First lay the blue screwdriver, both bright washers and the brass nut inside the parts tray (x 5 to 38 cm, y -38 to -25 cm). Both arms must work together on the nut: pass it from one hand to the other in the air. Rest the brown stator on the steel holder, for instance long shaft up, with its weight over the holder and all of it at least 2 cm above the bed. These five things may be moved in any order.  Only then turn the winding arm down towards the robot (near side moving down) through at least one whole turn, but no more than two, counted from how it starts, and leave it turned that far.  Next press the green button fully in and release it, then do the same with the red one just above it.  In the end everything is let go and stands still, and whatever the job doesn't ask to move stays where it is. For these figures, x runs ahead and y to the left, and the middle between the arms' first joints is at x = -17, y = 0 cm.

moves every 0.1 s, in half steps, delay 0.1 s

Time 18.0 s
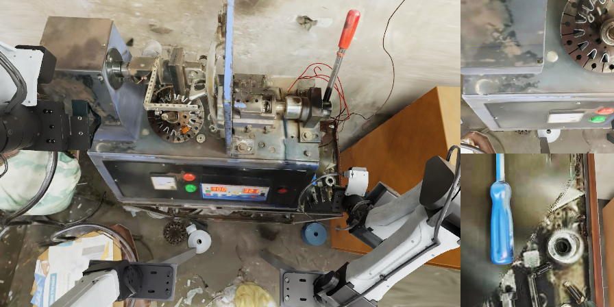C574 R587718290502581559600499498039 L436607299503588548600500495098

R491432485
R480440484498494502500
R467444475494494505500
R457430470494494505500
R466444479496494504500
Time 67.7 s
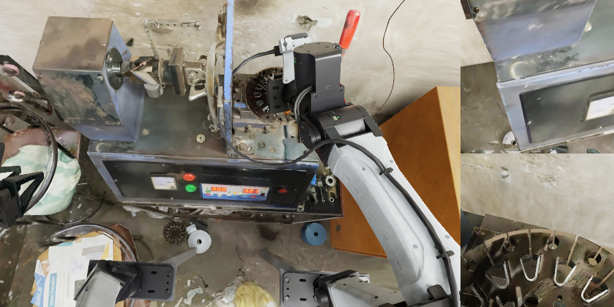C574 R528636335483567573597498524016 L414623280517575564597499476042

R465562533505484508490
R465560531505484508490
R467564529503486508490
R468568527501486508490
R468568527501488508490
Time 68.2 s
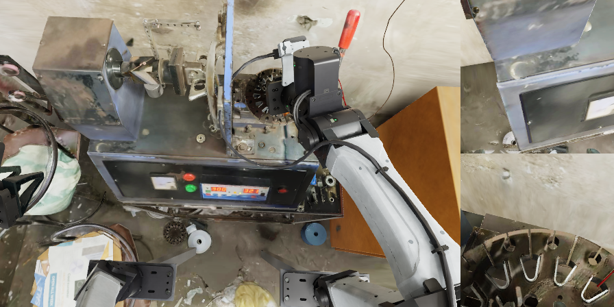C574 R527638336482565573597498525016 L414623280517575564597499476042

R468564527501488508490
R468558527501488506490
R469552529503488508490
R469550529503488508490
R466550527503486508490
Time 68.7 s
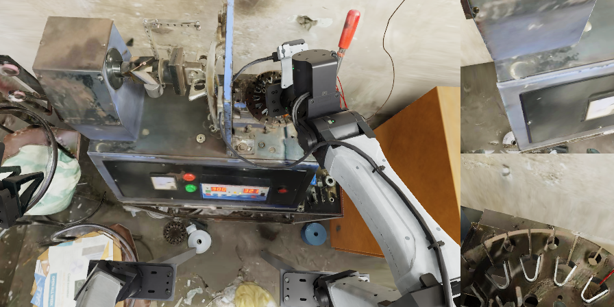C574 R527639336482566573597498525016 L414623280517575564597499476042

R468552527501486508490
R468554525501488506490
R468554525501488506490
R474560519496488504490
R477566512492490503490
R480572504488490503490
R484580498484492502490
R489584491480492500490
R493588487478494498490
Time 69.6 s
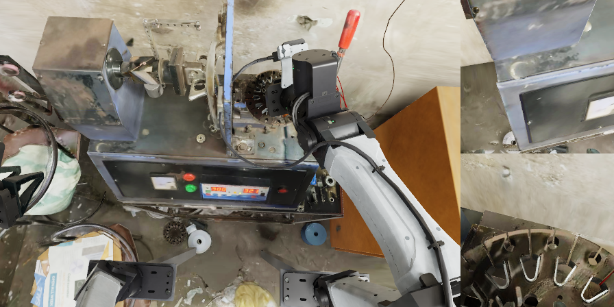C574 R528640335482567573597499525016 L414623280517575564597499476042

R494588484478496496490
R496590480476496496490
R500592476473496495490
R501596472471496495490
R505598467469498493490
R507602463467498493490
R506602461465498491490
R507604463465498493490
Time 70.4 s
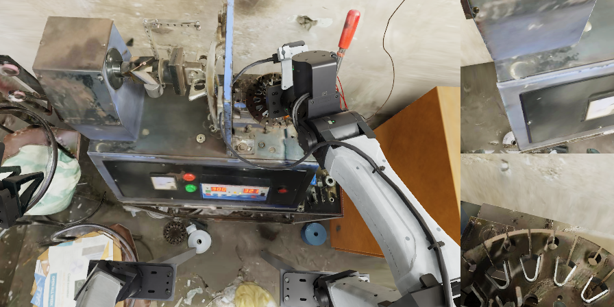C574 R528640335483567572597498525016 L414623280517575564597499476042

R505602465467498493490
R503602468469498493490
R501598472471496495490
R500596474471496495490
R500596474471496495490
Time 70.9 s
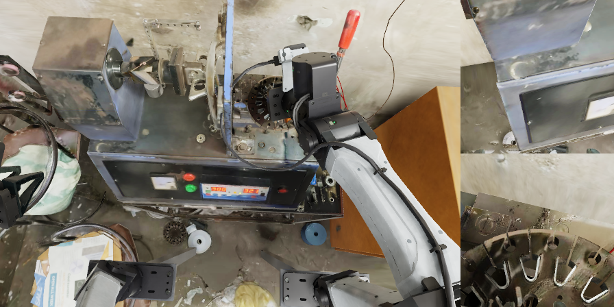C574 R529641333484569571597498524016 L414623280517575564597499476042

R500596474471496495490
R500596474471496495490
R500596474471496495490
R500594476473496495490
R500594476474496497490
R500592476474496497490
R500592476473496495490
R500592476473496495490
R494572484480496496490
R491552493486498497490
R488532501492498499490
R485510509500498500490
R485490515506500501490
R484470524513500505490
R483448528519500506490
R479428534525502508490
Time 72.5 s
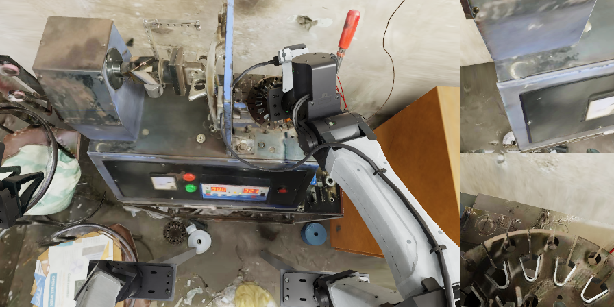C574 R529641333485569571597498524016 L414623280517575564597499476042

R476406539531502509490
R474384543537502512490
R474384543537500512490
R474386545537498512490
R474386545538498514490
